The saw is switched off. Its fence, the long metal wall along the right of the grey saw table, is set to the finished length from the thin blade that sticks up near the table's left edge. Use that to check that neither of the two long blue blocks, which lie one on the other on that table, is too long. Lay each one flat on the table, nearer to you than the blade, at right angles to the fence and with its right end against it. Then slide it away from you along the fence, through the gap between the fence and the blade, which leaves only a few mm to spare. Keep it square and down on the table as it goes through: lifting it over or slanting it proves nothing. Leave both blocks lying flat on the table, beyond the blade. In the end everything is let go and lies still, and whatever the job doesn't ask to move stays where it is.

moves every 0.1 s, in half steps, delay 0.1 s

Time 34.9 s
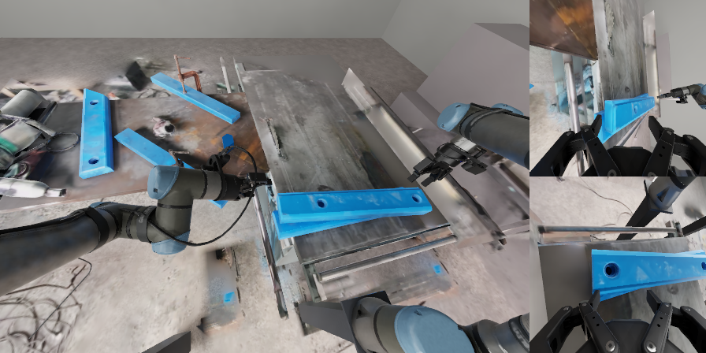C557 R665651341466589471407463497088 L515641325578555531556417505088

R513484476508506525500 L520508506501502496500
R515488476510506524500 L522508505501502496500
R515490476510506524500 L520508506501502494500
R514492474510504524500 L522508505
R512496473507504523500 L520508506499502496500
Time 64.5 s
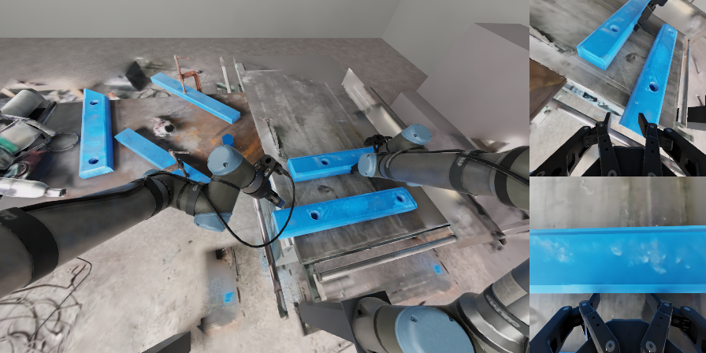C557 R630679374495598520597500523088 L527659324554583511559471425055

R498500519 L493498479507516511500
R496502519502500500500 L493500479504514509500
R497500521 L493498477507516511500
R497500521 L495500479505514511500
R499500521502500501500 L495500479505514511500
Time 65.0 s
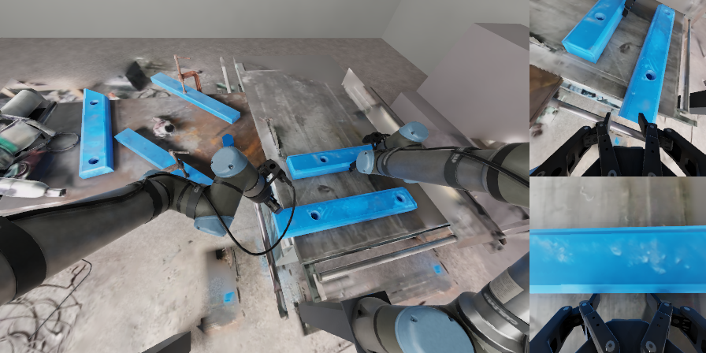C557 R630679378495598521597500524088 L525660319548588508552479417055

R498502519 L493500477505516511500
R498502519 L493500479506514509500
R498500519502500501500 L493500481504514509500
R498502519 L495502481504512509500
R497500521 L495500479505516511500
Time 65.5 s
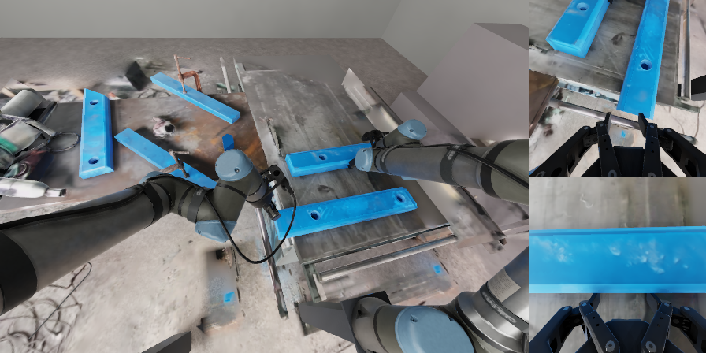C557 R629679381494597523597500524088 L523661314542591506545485412055

R498502519 L496500482506514509500
R497502515502502500500 L494502483504512509500
R498502517 L494502483504512507500
R497500515 L496500482504510507500
R499502513 L496500484503510505500
